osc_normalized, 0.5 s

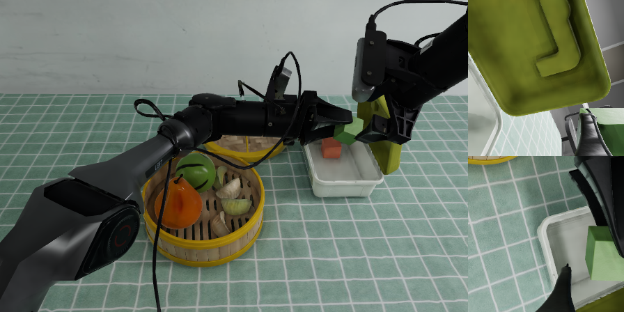R 429 -183 214, 44 26 -86, 89 -23 39, 70. L 461 -158 177, 1 -100 -7, -40 -7 91, 33. Camera 14 27 513, 74 -2 -68, -2 -100 1

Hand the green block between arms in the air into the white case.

[0.064, 0.041, -0.110, 0.039, -0.002, -0.011, -0.40, 0.002, 0.004, -0.004, 0.000, 0.000, 0.000, 0.45]
